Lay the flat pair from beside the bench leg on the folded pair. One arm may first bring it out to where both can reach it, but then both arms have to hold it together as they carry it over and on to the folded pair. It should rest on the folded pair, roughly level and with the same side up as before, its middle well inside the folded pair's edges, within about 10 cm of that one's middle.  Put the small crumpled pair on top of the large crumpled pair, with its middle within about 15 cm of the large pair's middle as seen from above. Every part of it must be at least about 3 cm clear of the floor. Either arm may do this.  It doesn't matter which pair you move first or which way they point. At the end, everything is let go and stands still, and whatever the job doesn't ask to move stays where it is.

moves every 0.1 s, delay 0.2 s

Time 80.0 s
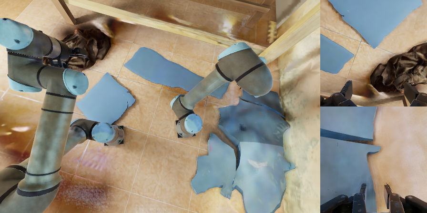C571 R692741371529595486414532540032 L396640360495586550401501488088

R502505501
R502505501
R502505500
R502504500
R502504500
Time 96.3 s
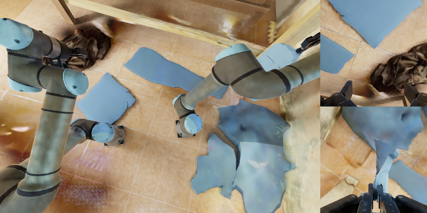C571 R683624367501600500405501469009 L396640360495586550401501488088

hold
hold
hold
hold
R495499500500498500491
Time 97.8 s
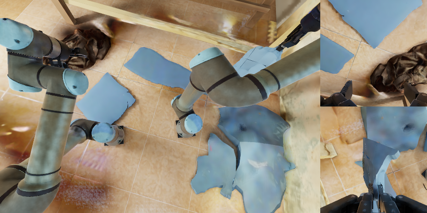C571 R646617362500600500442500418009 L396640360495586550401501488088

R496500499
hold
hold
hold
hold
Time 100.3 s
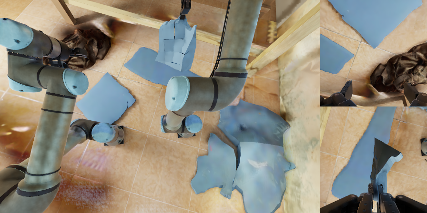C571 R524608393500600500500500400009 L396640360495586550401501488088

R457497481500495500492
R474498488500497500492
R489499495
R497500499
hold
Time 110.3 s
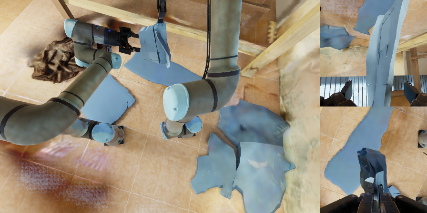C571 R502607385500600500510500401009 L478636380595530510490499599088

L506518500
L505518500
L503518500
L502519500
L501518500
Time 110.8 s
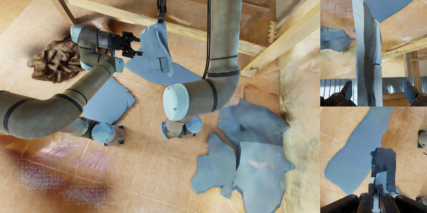C571 R502607385500600500510500401009 L481643380595530510490499599088

L501518500
L501518500
L501519500
L501518500
L501516500
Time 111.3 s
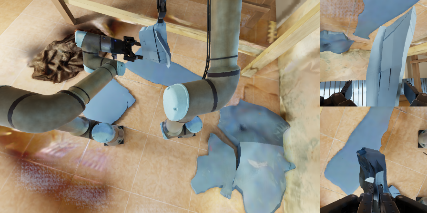C571 R502607385500600500510500401009 L481650380595530510490499599088

L501514500
L501514500
L500513499
L500512499
L500511499
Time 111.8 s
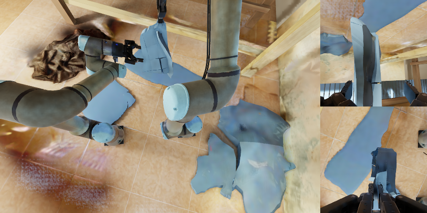C571 R502607385500600500510500401009 L481656380595530510490499599088

L500510500
L500509500
L500508500
L500508500
L500508500
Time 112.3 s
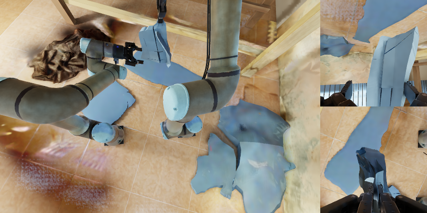C571 R502607385500600500510500401009 L481660380595530510490499600088

L500507499
L500506499
L500505499
L500505500
L500505500
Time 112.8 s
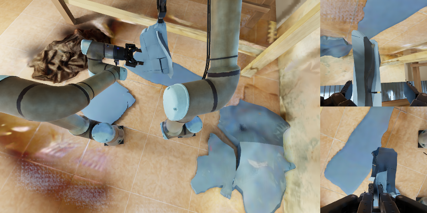C571 R502607385500600500510500401009 L481662380595530510490499600088

L500505500
L500505500
L500505500
L500505499
L499505499
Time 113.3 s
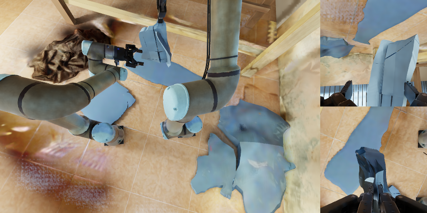C571 R502607385500600500510500401009 L481664380595530510490499600088

L499505499
L500505500
L500504500
L500504500
L500504500
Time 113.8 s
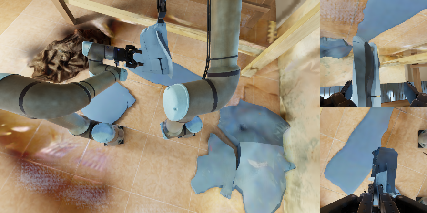C571 R502607385500600500510500401009 L480665380595530510490499600088

L500504499
L500502499
hold
hold
L500501500499500500460
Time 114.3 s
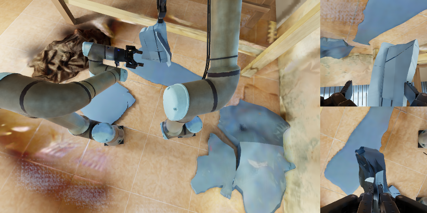C571 R502607385500600500510500401009 L480666380595530510490499600088

L500501500499500500460
L500501500499500500460
L500501500500500500460
L500501500500500500460
L500500500500500500460
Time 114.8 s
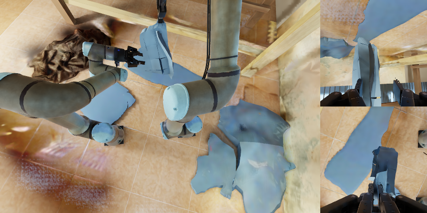C571 R502607385500600500510500401009 L480666380595530509490500600051

L500500500500500500470
L500500500500500500485
L500500500500500500495
hold
hold
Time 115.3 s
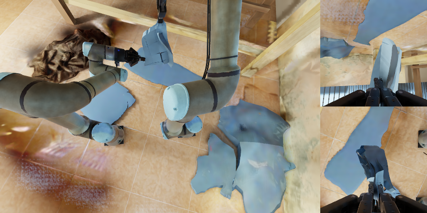C571 R502607385500600500510500401009 L480666380595530509490500600000

hold
hold
hold
hold
hold
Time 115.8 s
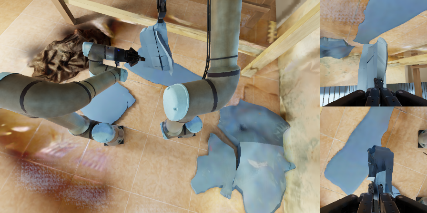C571 R502607385500600500510500401009 L480666380595530509490500600000

hold
hold
hold
hold
hold
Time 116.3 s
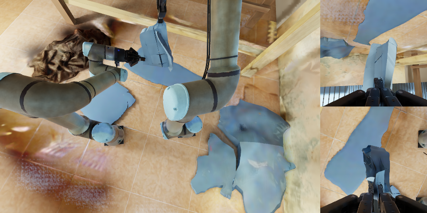C571 R502607385500600500510500401009 L480666380595530509490500600000

hold
hold
hold
hold
hold
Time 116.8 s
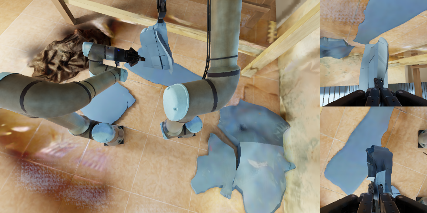C571 R502607385500600500510500401009 L480666380595530509490500600000

hold
hold
hold
hold
hold
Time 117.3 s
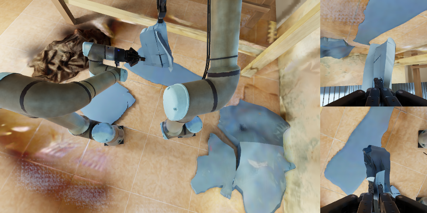C571 R502607385500600500510500401009 L480666380595530509490500600000

hold
hold
hold
hold
hold
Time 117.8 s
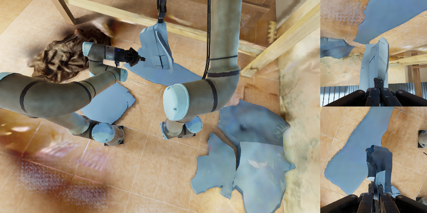C571 R502607385500600500510500401009 L480666380595530509490500600000

hold
hold
hold
hold
hold
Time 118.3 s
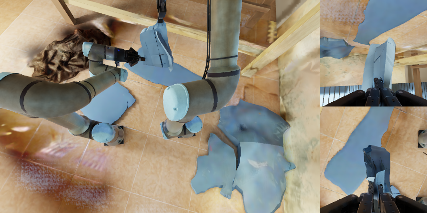C571 R502607385500600500510500401009 L480666380595530509490500600000

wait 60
L500500500500500500540
L500500500500500500540
L500500500500500500540
L500500500500500500540
L500500500500500500540
L500500500500500500528
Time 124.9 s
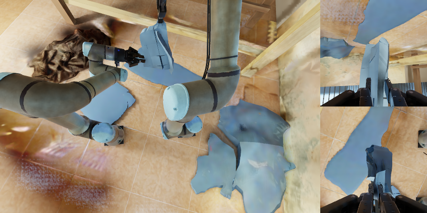C571 R502607385500600500510500401009 L480666380595530509490500600033

L500500500500500500516
hold
hold
hold
hold
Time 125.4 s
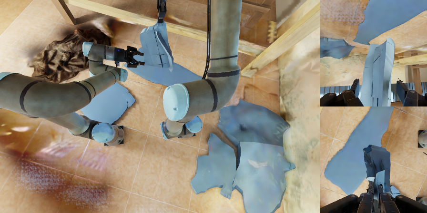C571 R502607385500600500510500401009 L480666380595530509490500600066

hold
hold
hold
hold
L502500501
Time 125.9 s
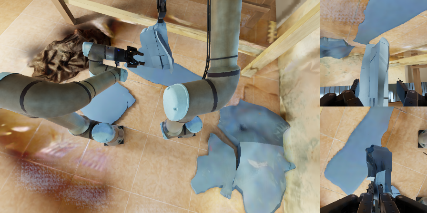C571 R502607385500600500510500401009 L480666380595530509490500600066

L504500501
L506500502
L506500501
L506500502
L506500501
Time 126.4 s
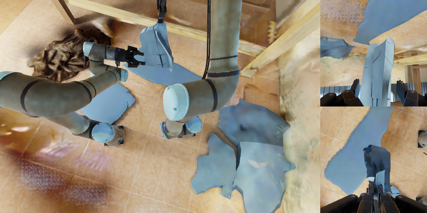C571 R502607385500600500510500401009 L481666380595530509490500599066

L505500501
L505500501
L504500501
L504499501
L503499501
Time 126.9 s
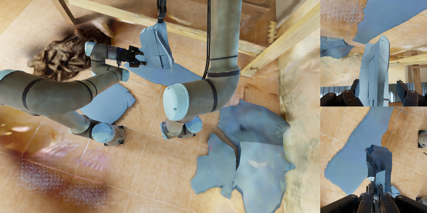C571 R502607385500600500510500401009 L483666381595530509490500599066

L504499501
L504500501
L504500501
L503500501
L504500501
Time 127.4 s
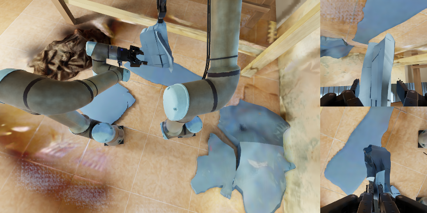C571 R502607385500600500510500401009 L485666381595530509490500599066

L504500501
L504500501
L503500500
L503500500
hold
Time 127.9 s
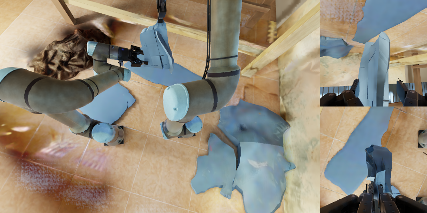C571 R502607385500600500510500401009 L486666382595530509490500599066

hold
hold
hold
L500500500500500500460
L500500500500500500460
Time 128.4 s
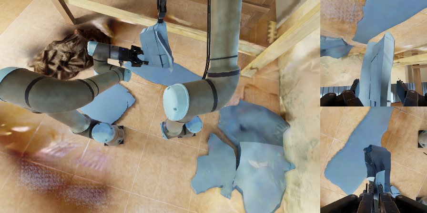C571 R502607385500600500510500401009 L486666382595530509490500600066

L500500500500500500460
L500500500500500500460
L500500500500500500466
L500500500500500500477
L500500500500500500488
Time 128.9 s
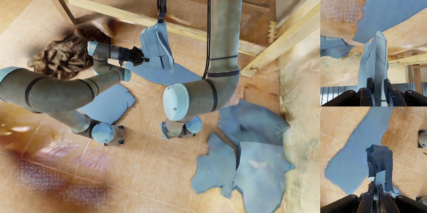C571 R502607385500600500510500401009 L487666382595530509490500600018

L500500500500500500488
L500500500500500500488
hold
hold
hold
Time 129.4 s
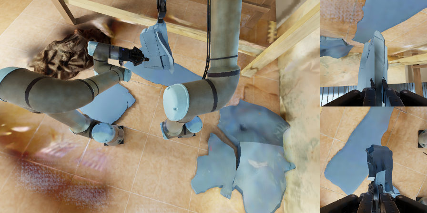C571 R502607385500600500510500401009 L487666382595530509490500600012

hold
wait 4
R498502500500501503492 L494500501500501502490
R497503501500502505492 L488500502500502504490
R496504501500502506492 L483499502500502506490
R495504501500502506492 L483498501500502506490
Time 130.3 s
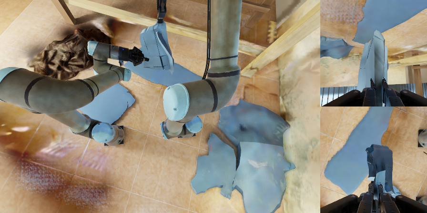C571 R501607385499600500510500400009 L486667382595531509491500600012

R495505501500502506492 L483499502500502506490
R495505501499502506492 L482498502500502505490
R495505501499502505492 L483498502500502505490
R497504501499502504492 L486498501500502504490
R497504500500502505492 L487498501500502504490
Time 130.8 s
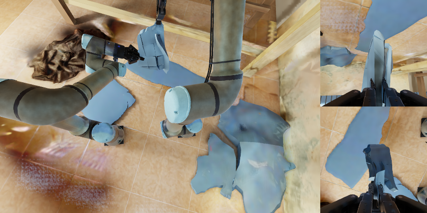C571 R499609385489599499506500400009 L478667383592540505494501600012

R496505500500502505492 L486498502501502505490
R494506500500502506492 L483498502501502506490
R494506500500502506492 L483498502501502506490
R495506500500502506492 L483498501500502505490
R495506500500502506492 L483498502500502505490
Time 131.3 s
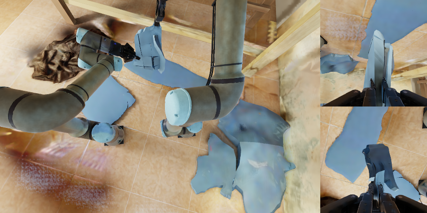C571 R497612386481598499503500400009 L472667384588547502498500600012

R494506500500502506492 L483499502500502506490
R496505500500502505492 L486499502501501505490
R495505499500502504492 L486498501501501505490
R495506499500502505492 L485498501501502504490
R494508499500502506492 L483498502500502505490
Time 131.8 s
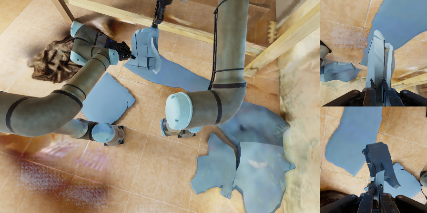C571 R495614386473596500500500400009 L465667384584555499500500600012

R494508499500502506492 L483499502500502505490
R493508499500502506492 L483501502500502506490
R493508499500502506492 L483501502501502506490
R494508499500502506492 L483501502501502506490
R496506499500502504492 L487500502500501504490
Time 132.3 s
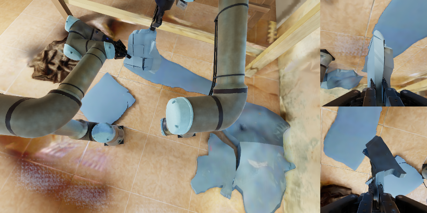C571 R492618385464593501497500400009 L457667385579562497504500600012

R495506499500502504492 L487500502500502504490
R494508498500502505492 L486501502500502505490
R492510498500502506492 L483501502501502506490
R492510498501502506492 L483501502501502506490
R492510498501502506492 L483501502501502506490
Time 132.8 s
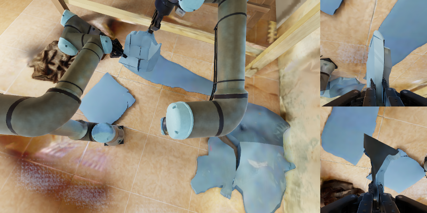C571 R489621385457590502494500400009 L451668386573568495507500600012

R493510498501502506492 L483501502500502506490
R493509498500502506492 L482501502500502505490
R494507499500502505492 L486501502500502504490
R493508498500502505492 L486501502501502504490
R492510498500502505492 L486502501501502505490
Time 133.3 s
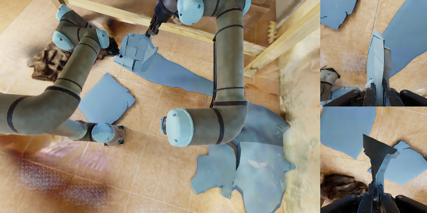C571 R486626384449586505491500400009 L443668387566574493510500599012

R491512497501502506492 L483502502501502506490
R491512497501502506492 L483502502500502506490
R491512497501502506492 L483502502500502506490
R491511498500502506492 L483502502501502505490
R491511498500502506492 L483502502501502505490
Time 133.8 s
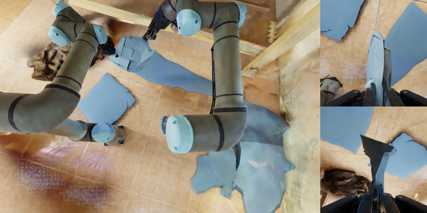C571 R482630383442581507488500401009 L436669388559580492513500599012

R493509498500502504492 L486501502501501504490
R492510497501502504492 L487501501501501505490
R491511497501502504492 L486502501501501505490
R489512497501502506492 L484502502501502505490
R490512497501502506492 L484502502501502505490
